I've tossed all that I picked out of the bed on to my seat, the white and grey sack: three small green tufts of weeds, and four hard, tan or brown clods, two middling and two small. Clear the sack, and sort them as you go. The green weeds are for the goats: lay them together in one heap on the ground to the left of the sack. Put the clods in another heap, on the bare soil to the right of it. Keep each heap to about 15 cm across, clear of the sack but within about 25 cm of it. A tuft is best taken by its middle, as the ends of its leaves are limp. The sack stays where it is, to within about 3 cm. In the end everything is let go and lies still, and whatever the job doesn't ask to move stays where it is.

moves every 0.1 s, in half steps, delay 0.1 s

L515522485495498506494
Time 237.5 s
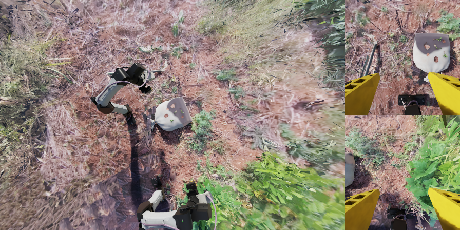C578 R539725177541589521541503409094 L457724354543588521542501409095

L530544473490496511494
L551578454484494519486
L564602446478488525489
L571612442476484528484
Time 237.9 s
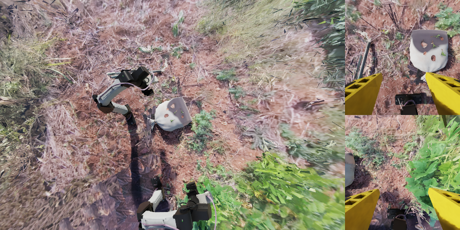C578 R539725177541589521541503409094 L464734347537592513540497408079

L572612443476480528489
L572610443479478527484
L572610440479476527489
L571610438479478527484
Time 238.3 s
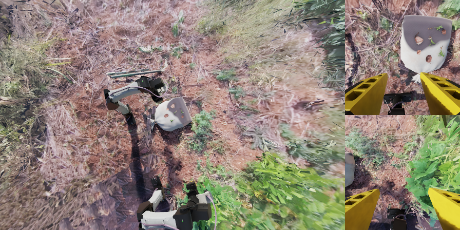C578 R539725177541589521541503409094 L474750338522597504544493410061

L569608437476478528489
L556592444478480525489
L550570452482484518494
L530532468488488510500
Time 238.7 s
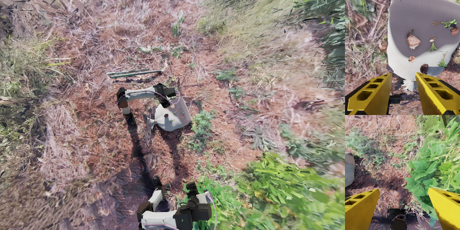C578 R539725177541589521541503409094 L486770328506600494553492415043

L516506481494492503500
L504494488495494502500
L499494493
L497496492
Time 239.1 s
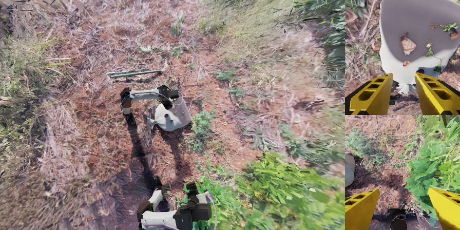C578 R539725177541589521541503409094 L488771327506599492555490417042

L497496494
L494498495
L492502494
L491504495
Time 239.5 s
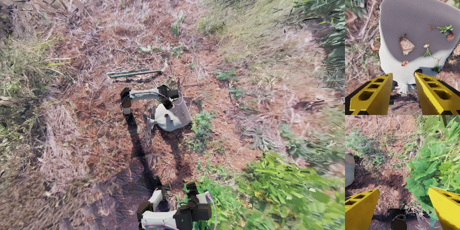C578 R539725177541589521541503409094 L489770326507599491556489418042

L495502497
hold
hold
hold
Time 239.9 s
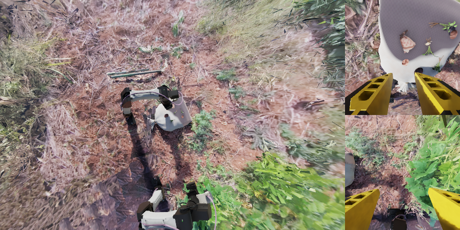C578 R539725177541589521541503409094 L488771326504599491556490418042

hold
L503526495
L506552489503500499500
L506570485
L507574486
L512560495
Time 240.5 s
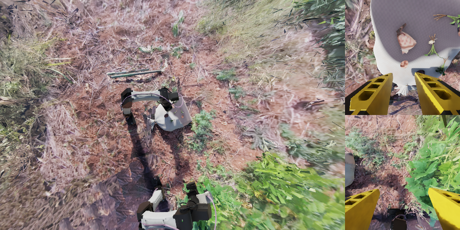C578 R539725177541589521541503409094 L487778323502599490555491417042

L513546500505498496500
L511536506505498496500
L509532505
L502524505
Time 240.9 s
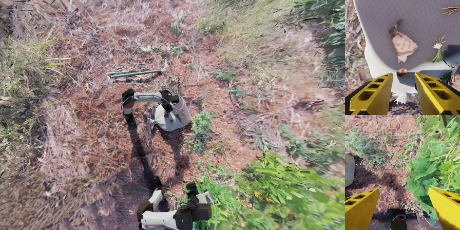C578 R539725177541589521541503409094 L489783322504599490555490417042

L499518506
L499514506
L497512505
L495512504
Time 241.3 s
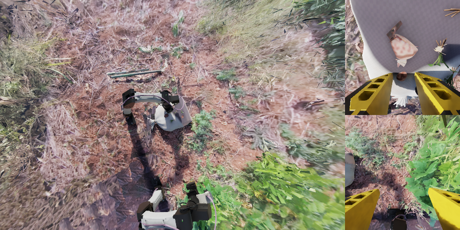C578 R539725177541589521541503409094 L489784322505599490555489417042

L495512504
L495510504
L500506504
L500504504
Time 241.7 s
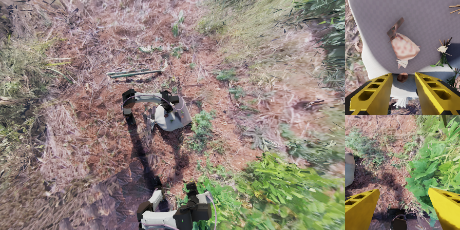C578 R539725177541589521541503409094 L489785322504599491556490418042

L500504504
L500504504
L500504504
L500504504502500501460
L500502504502500501460
L496504503500500500479
L497504501499500502481
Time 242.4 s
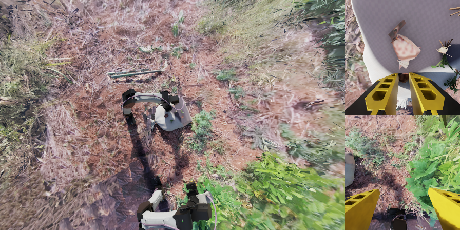C578 R539725177541589521541503409094 L489785323505600492556491418019

L497502501499500502481
L497502501499500502481
L496466503499508497490
L495430504501516494490
L500378496502530488490
L505330487503540481490
L525340439504546475490
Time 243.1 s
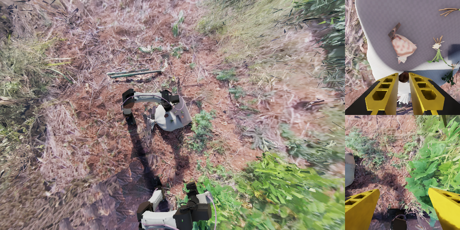C578 R539725177541589521541503409094 L490779323505600492550491414019

L534374391503548477490
L541432348502552483490
L548468338503550486490
L560490346503544486490
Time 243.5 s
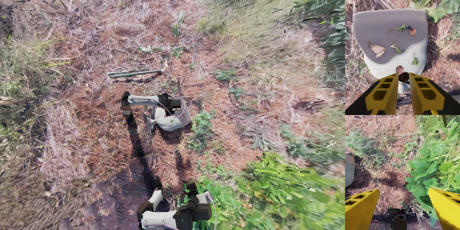C578 R539725177541589521541503409094 L498762302516598492522489403019

L568494353503540481490
L577486353503540477490
L582478351502540474490
L583482349500542473490
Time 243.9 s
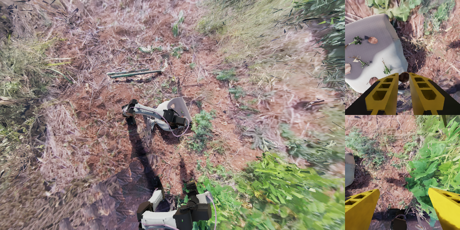C578 R539725177541589521541503409094 L507765281519598491502491400019

L577494353501542476490
L564530364504544479490
L556556376506544480490
L540594406506544480490
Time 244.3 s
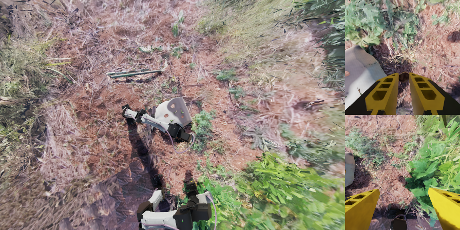C578 R539725177541589521541503409094 L519769256527595487480492402019

L540614428503546477490
L535602455500540473490
L544572462494538468490
L550514465490526468490
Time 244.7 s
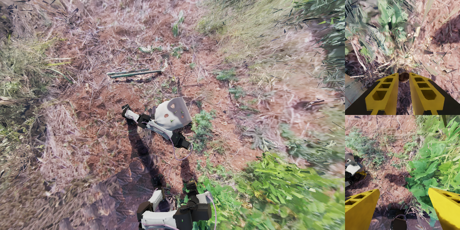C578 R539725177541589521541503409094 L519797249524596488459499409019

L548474464486518470490
L541454469488512476490
L528458476490508484490
L516462481492508489490
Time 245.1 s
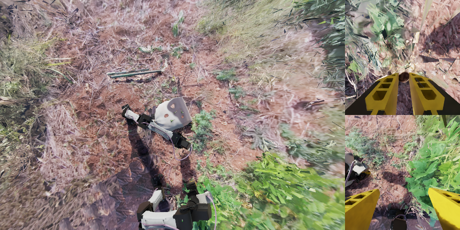C578 R539725177541589521541503409094 L523798246532593484455500411019

L513464484494506490490
L513464484493506492490
L511466488493504492490
L510468489495502493490
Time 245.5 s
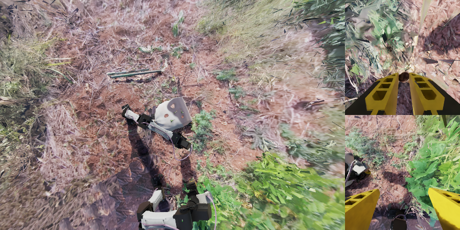C578 R539725177541589521541503409094 L524798246533593483453501412019

L506474492496502495490
L503476495
L502480496
L498488499
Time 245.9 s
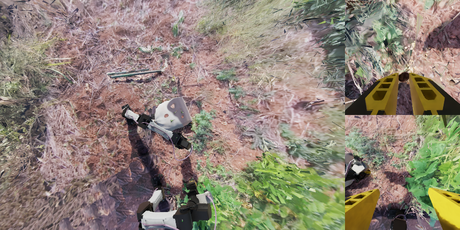C578 R539725177541589521541503409094 L525795245535592481452500412019

hold
L496506503
L496508503
L496508503
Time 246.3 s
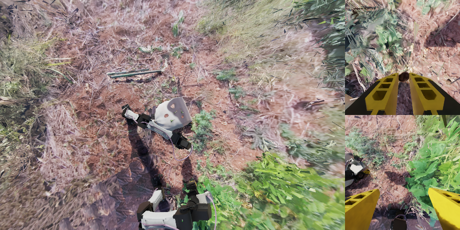C578 R539725177541589521541503409094 L525793244536591480452500412019

L497506501
L497506501
L497506501
L500506500
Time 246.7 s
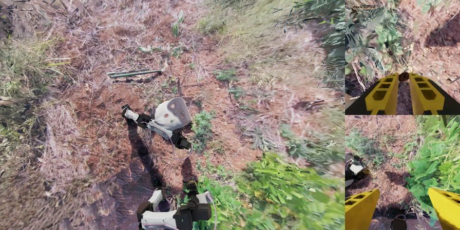C578 R539725177541589521541503409094 L525793245535591481452500412019

L500506500
L500506500
L500504500
L500506500
L496528495
L490552493
L487568491500502500490
L484578492
L492564494
L499552493
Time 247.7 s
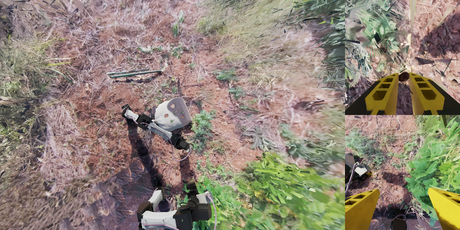C578 R539725177541589521541503409094 L522800243534592480450500413019

L501548498
L499550502
L498546504
L495546506
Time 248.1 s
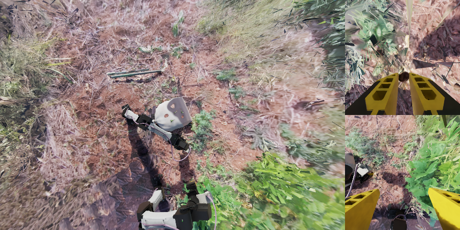C578 R539725177541589521541503409094 L523802242537590479450500413019

L492546507503500506490
L492546507503500506490
L489548508505498507490
L489548508503498506490
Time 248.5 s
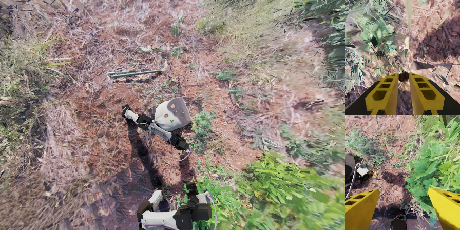C578 R539725177541589521541503409094 L524802242538590478450500413019

L489544508503498506490
L492528507503500506490
L501508503
L504492500
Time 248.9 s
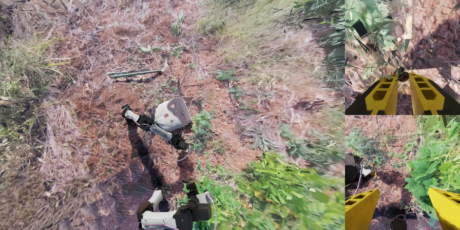C578 R539725177541589521541503409094 L522809243534592480450500413019

L505488498
L505488498
L505488498
L504490500
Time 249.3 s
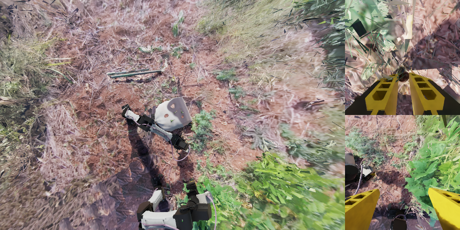C578 R539725177541589521541503409094 L522808242535592480450500413019

L502496501
L499498502
hold
hold
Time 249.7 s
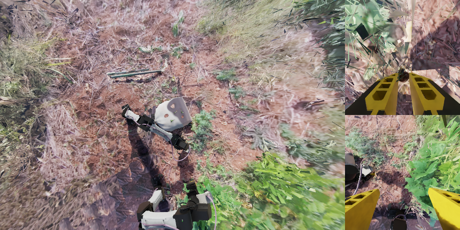C578 R539725177541589521541503409094 L522808242534592480450500413019

L502498501499498497516
L502498501499498497516
L502498501499500497514
hold
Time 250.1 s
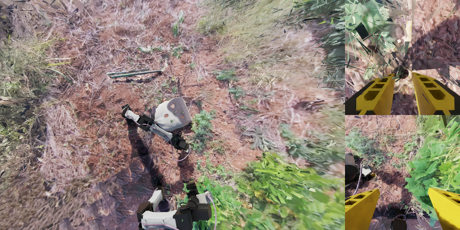C578 R539725177541589521541503409094 L522808242535592480450500413034

hold
hold
L496464503504508502500
L497424505505516503500
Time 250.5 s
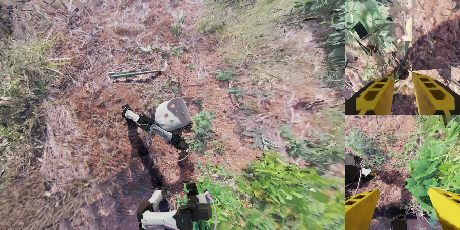C578 R539725177541589521541503409094 L522809243534592480450500414034

L499368506511528506500
L499324506512538504500
L490306524514544507500
L465330550519546512500
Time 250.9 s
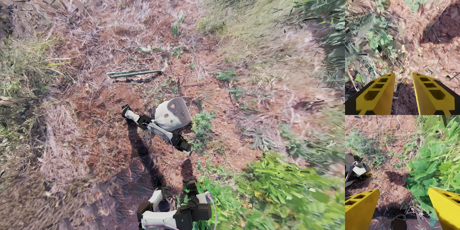C578 R539725177541589521541503409094 L525788240535591478440504420034

L451420556521536520500
L441514548525524531500
L443574531522514536500
L460574515516510531500
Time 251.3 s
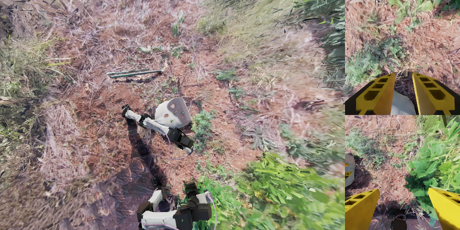C578 R539725177541589521541503409094 L525764246536591477430510429034

L473546509510506521500
L483524502503506511500
L491512500501504507500
L494508499
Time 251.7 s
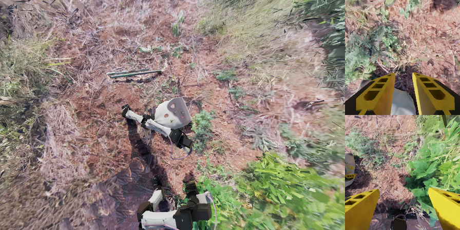C578 R539725177541589521541503409094 L521771247525595481427506432034

L498506499
L501504498
hold
L504500497
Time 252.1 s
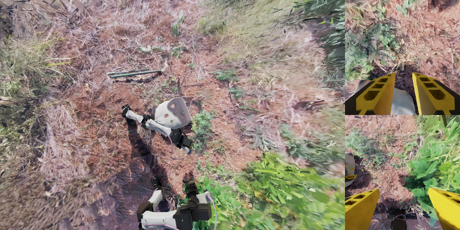C578 R539725177541589521541503409094 L520772247524595481426505433034

L504500497
L504500497
L504498500
L504498500
hold
